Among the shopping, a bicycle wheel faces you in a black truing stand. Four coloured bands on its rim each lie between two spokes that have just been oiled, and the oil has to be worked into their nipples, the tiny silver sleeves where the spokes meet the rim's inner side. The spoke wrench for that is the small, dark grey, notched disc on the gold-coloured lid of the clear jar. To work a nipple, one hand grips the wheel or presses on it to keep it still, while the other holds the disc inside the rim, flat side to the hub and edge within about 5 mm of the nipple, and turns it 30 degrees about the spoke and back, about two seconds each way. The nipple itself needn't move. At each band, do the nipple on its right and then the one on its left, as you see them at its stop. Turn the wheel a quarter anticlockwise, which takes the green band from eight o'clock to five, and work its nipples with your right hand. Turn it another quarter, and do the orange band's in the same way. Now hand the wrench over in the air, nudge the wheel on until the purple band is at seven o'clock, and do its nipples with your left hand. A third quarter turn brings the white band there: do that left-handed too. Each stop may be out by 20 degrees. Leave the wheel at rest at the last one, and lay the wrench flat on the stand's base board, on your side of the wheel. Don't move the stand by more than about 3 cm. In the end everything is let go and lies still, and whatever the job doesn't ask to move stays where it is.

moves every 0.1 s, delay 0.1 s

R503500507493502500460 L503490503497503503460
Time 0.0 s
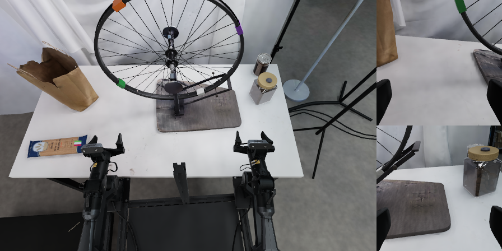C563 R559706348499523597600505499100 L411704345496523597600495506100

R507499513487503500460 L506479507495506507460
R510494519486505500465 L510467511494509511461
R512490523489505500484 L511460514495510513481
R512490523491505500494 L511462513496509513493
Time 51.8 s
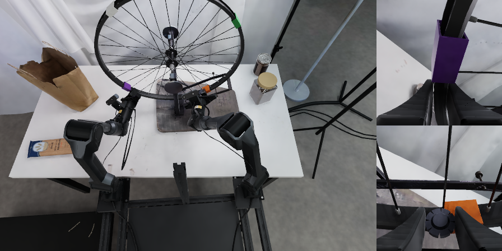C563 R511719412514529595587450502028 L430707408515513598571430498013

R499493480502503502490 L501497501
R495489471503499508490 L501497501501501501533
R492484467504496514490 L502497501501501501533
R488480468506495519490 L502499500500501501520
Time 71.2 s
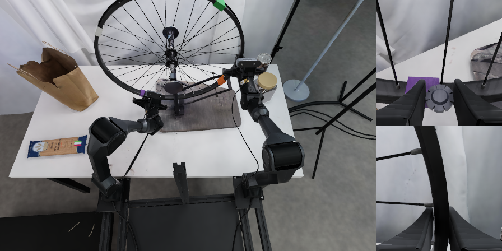C563 R548665417494505600600505506013 L447715407478533592586551502028

L501501499494511501490
L501501499494511501490
L501501499493511501490
L500501499493511501490
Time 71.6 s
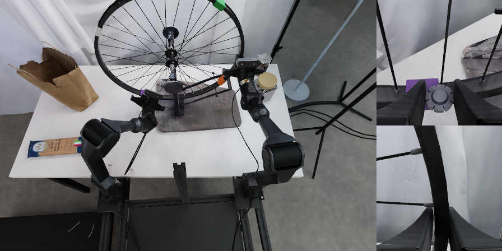C563 R548665417494505600600505506013 L447715406488538592586551490028

L500501499493512501490
L500501499493512501490
L500501499493511501490
L500501499494511501490
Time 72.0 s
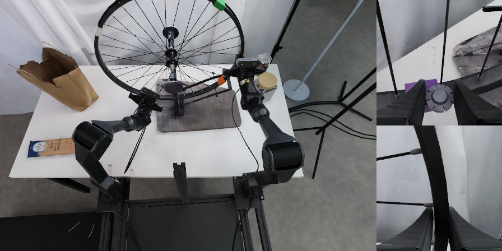C563 R548665417494505600600505506013 L446714406499544590584549477028

L500501499494511501490
L500501499494511501490
L500501499494510500490
L499501499494509499490
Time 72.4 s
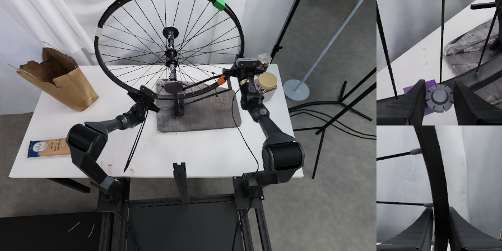C563 R548665417494505600600505506013 L446714406509549587580549464028

L499501499495506499490
L499501499495505499490
L501501499498502500490
L501501498499499499490
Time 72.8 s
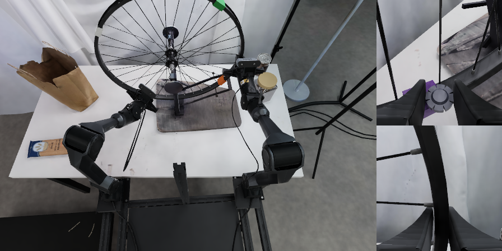C563 R548665417494505600600505506013 L446714406514553584577547458028

L501501498502496499490
L500501499503493499490
L500501499504491500490
L500503498504490500490
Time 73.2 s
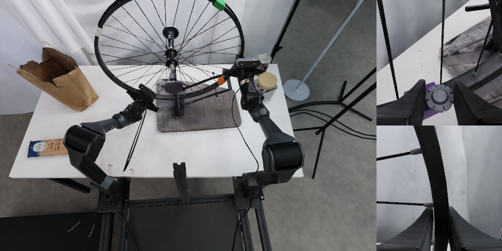C563 R548665417494505600600505506013 L447714406510550586580547464028

L499503498505490500490
L499503498505490500490
L499503499505490500490
L499503499505489500490
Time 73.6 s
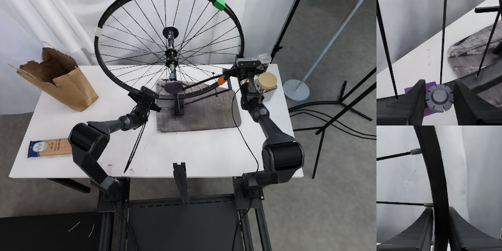C563 R548665417494505600600505506013 L447714406500544590583550475028

L500502499505489500490
L500501499505489500490
L500499500506490500490
L500499500506490500490
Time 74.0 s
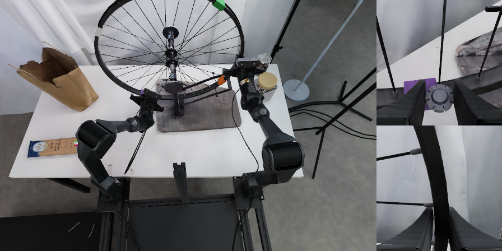C563 R548665417494505600600505506013 L447715406489539591585551488028

L500499500506490499490
L500499500506490499490
L500499500506489498490
L500499500506489499490
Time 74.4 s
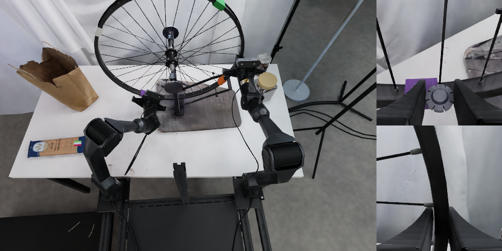C563 R548665417494505600600505506013 L447715406480533592585552500028

L500500500506490499490
L499500499505491499490
L500500500504493499490
L500500500503494499490
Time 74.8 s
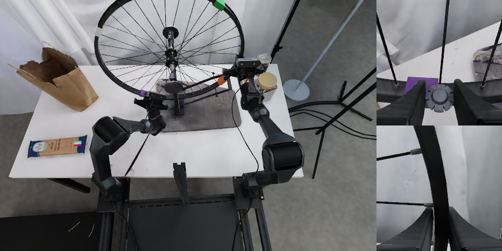C563 R548665417494505600600505506013 L447715407471528592585552511028

L495495494503497502490
L491490489502499506490
L484486489502500508490
L480482491501501510490
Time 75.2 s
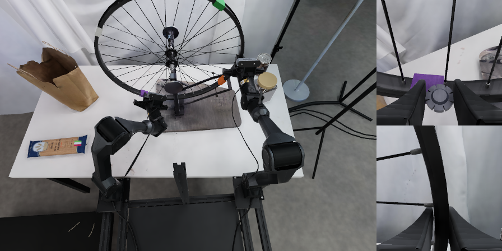C563 R548665417494505600600505506013 L445714405468525591582555514028

L483484496501502509490
L487488500501502508490
L489492503501502506490
L491493503501502506490
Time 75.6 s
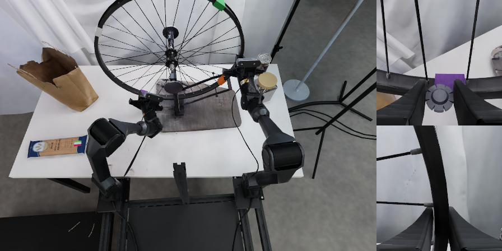C563 R548665417494505600600505506013 L441710404468522592578562513028

L491493503501501505490
L492494502501501505490
L495495501501501503490
L497496500
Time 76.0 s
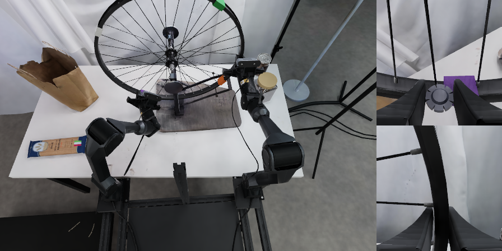C563 R548665417494505600600505506013 L439709405468520592575565512028

L498497500
L498497499
L498497499
L498497499
L498497499
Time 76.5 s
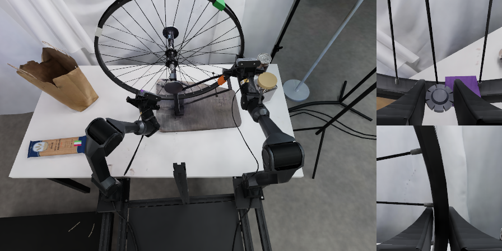C563 R548665417494505600600505506013 L438709405468520593575565512028

L499498500
hold
hold
hold
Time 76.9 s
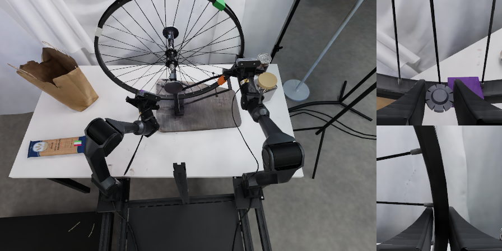C563 R548665417494505600600505506013 L438708405468519593575565512028

L500500500499502500490
L499501500498503500490
L500501500496505500490
L501503500493507500490
L502504500492509500490
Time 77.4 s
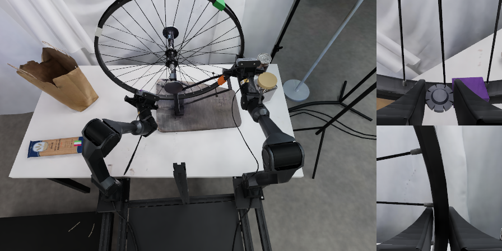C563 R548665417494505600600505506013 L437707405471521593575566509028

L503504500491509499490
L503504500491510499490
L503504500491510500490
L503505500491510500490
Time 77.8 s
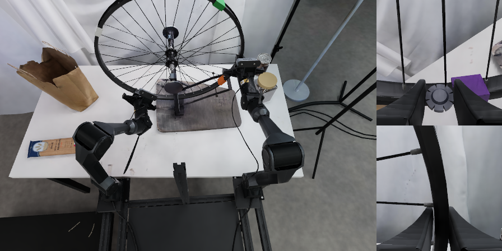C563 R548665417494505600600505506013 L437707405480528594575566496028

L503505500491510500490
L504505499491510500490
L504504499491510500490
L504504499491510499490
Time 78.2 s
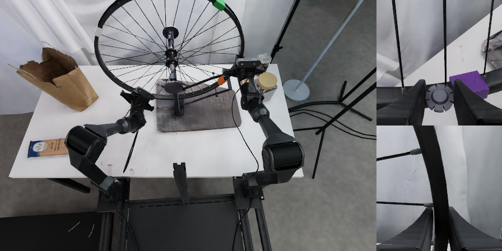C563 R548665417494505600600505506013 L436707405489536593574565484028

L503504499491510499490
L503503499491510499490
L504502500491510500490
L504502501491510499490
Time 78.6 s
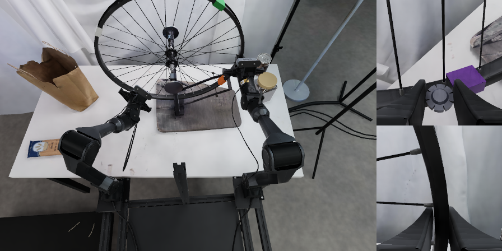C563 R548665417494505600600505506013 L436708404498544590572563471028

L504502501491509499490
L504501500492509499490
L503501500492508499490
L503501500493506498490
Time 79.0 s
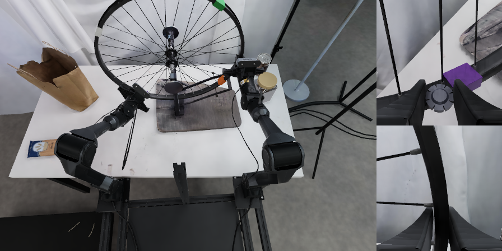C563 R548665417494505600600505506013 L436708404506551586568561459028

L504501500495505498490
L504501500498502497490
L505500500500499497490
L505501500502497497490
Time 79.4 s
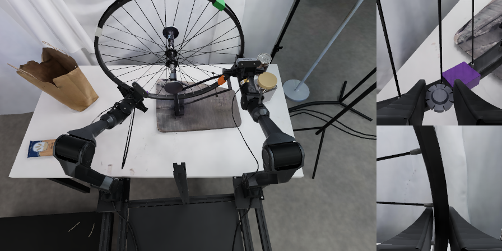C563 R548665417494505600600505506013 L436708404509553584567560455028

L503501500504494498490
L504502499505492497490
L504504499505492498490
L503505500505491498490
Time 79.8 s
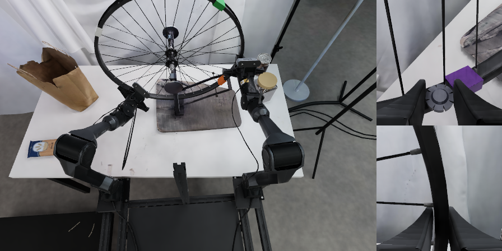C563 R548665417494505600600505506013 L437706404503547588569563464028

L502506500505490497490
L502506499506490497490
L501506499506490497490
L501506499506490498490
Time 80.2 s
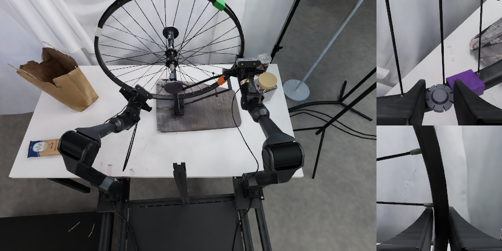C563 R548665417494505600600505506013 L437707405495540592572565476028

L501506500505490498490
L501506499505490498490
L501506499506490497490
L501505499506491497490
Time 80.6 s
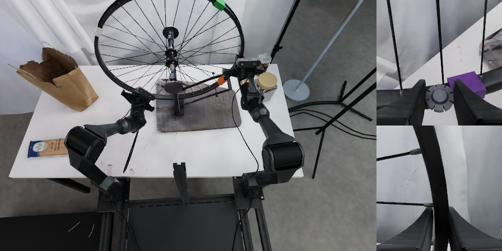C563 R548665417494505600600505506013 L437707405485533593574567488028

L501504500506491497490
R499500499 L501505500506490498490
R499500499 L501504500507490498490
R500501499 L502503500507491497490
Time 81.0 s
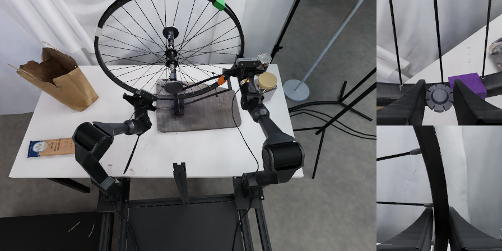C563 R548665417494505600600505506013 L437708405477525594574567500028

L502502501506491497490
L502502501505493497490
L501503501504494498490
L505503493502496497490
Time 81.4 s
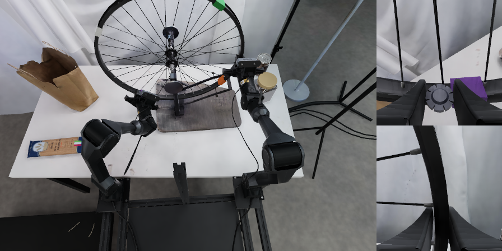C563 R548665417494505600600505506013 L437708405470519593574567510028

L509502485500497496490
R500500499500500500533 L517508487499497491490
R500501499499500500533 L522513491498497487490
R500504499498499498521 L526517496497497484490
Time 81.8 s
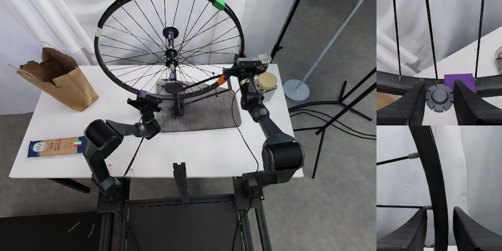C563 R548663417495502600600508505042 L442709401469521593577562512028

R499505500498499497500 L529521500497497482490
R498506500497499497500 L521518500497498487490
R498506500497499497500 L513514500497499492490
R499506490498499497500 L507510499497500496490
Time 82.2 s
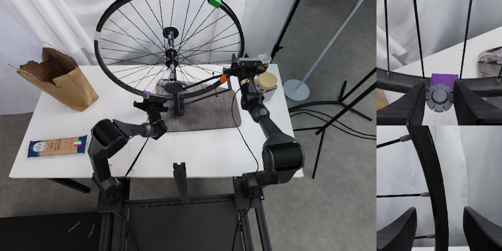C563 R548664417494504600600508506045 L448712402469525592584552514028

R501503481 L505508500498500497490
R501505471501500501500 L505507500498500497490
R500507467502500503500 L505507500498500497490
R498519470502500508500 L504506499
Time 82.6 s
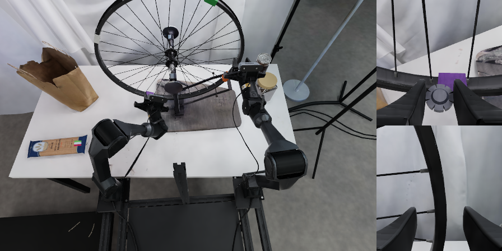C563 R548665409493503600600507506045 L448712402469526592585551514028

R496527473503499513500 L503504499
R495532477503499515500 L501502500
R494535485502499516500
R491536492501499514500
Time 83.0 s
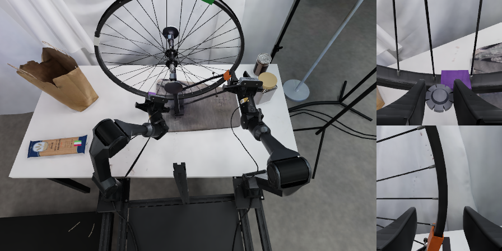C563 R546674400492500600597521507045 L449714401470528591586550513028

R491536498500499513500
R493534500499499510500
R496526506499500509500
R497520510500500508500
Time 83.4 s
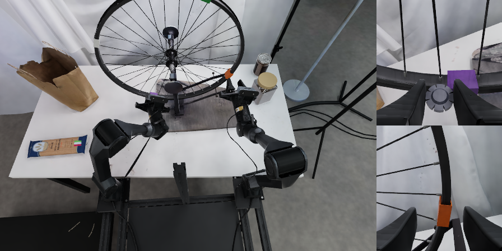C563 R543683400491499600594533509045 L449714401470528591586550513028

R497516512501500507500
R497512511501500506500
R497509509501500504500
R497507509501500503500
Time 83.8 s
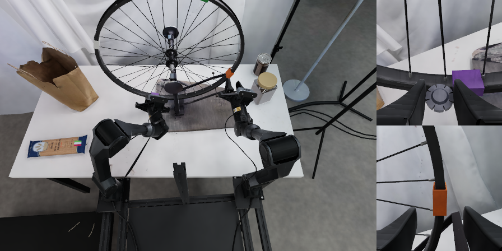C563 R543687403492499600592539508045 L449714401470528591586550513028

R497506508501500503500
R497507508501500504500
R497507508501500504500
R498505506
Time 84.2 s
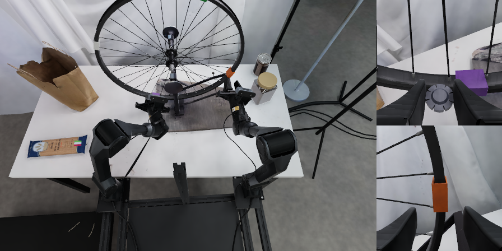C563 R542689406492497600590542509045 L449714401470528591586550513028

R499503504
R500502502
R501503502
R501503502
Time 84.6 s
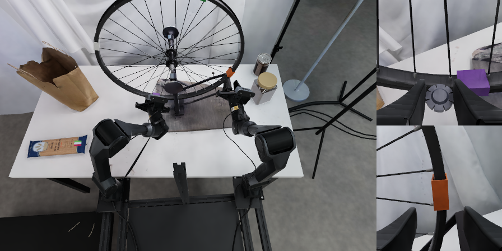C563 R542689406491497600590543509045 L449714401470528591586550513028

R500502501
hold
hold
hold
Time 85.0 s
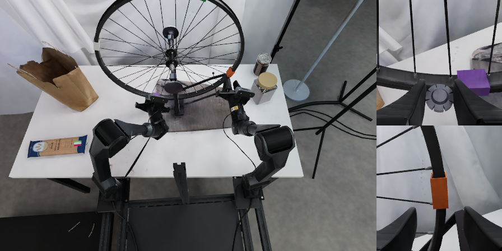C563 R541690406491497600590543509045 L449714401470528591586550513028

hold
R503493500502500497500
R506487500503501494500
R509476499505501489500
R511467498507502486500
R512464497508502484500
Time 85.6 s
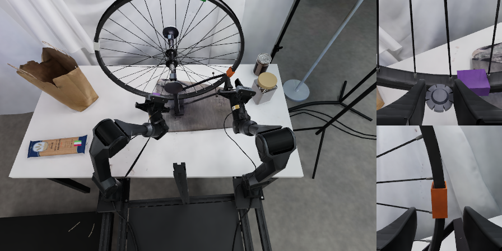C563 R544684407493493599593536509045 L449714401470528591586550513028

R512465497508503483500
R508477498505502487500
R503488498502501492500
R501496498500500496500
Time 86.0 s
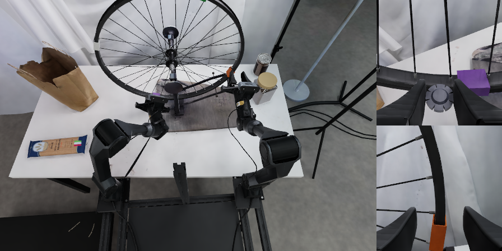C563 R547676407494486599597523509046 L449714401470528591586550513028

R500497498
R500497498
R500497498
R500498499
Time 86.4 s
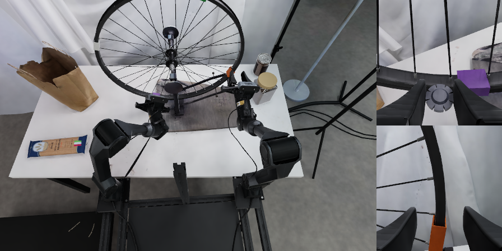C563 R547676406494487599597522509046 L449714401470528591586550513028

hold
hold
hold
R500498510
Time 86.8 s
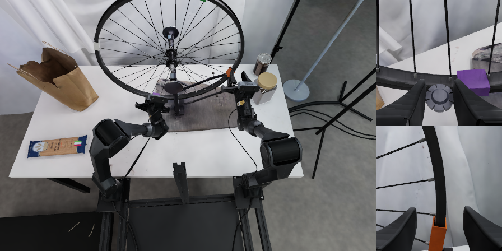C563 R547676406493487599597521509046 L449714401470528591586550513028

R499496519
R498496526
R498501528
R498504523
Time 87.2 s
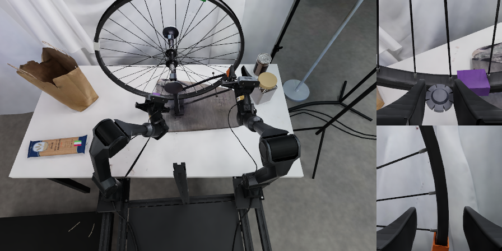C563 R546672413493485599597521510046 L449714401470528591586550513028

R499505517498499500500
R499506510
R499506506
R499507504499499501464
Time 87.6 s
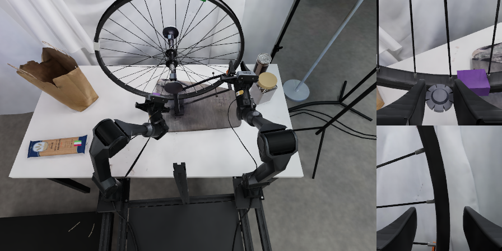C563 R546672416493485599598519510046 L449714401470528591586550513028

R500507503499500501464
R500506502499500501478
R499505502
R498505502
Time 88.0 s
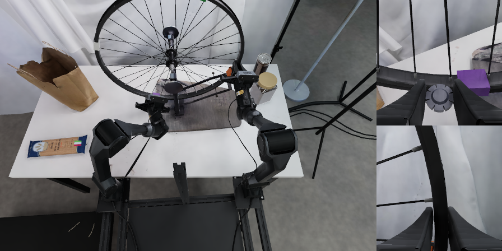C563 R546673417493486599598519510013 L449714401470528591586550513028

R498504502
R499503501
R501492501500500496506
R503480501501500491500
R504461500502501484500
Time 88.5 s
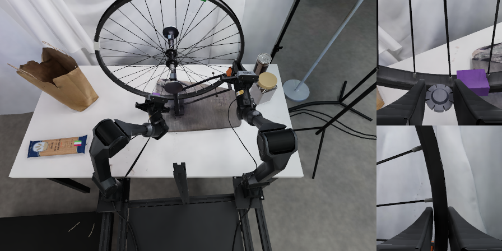C563 R547672417492486599598518510013 L449714401470528591586550513028

R504447499504501478500
R501439499505501475500
R497437498505501474500
R492440498504501474500
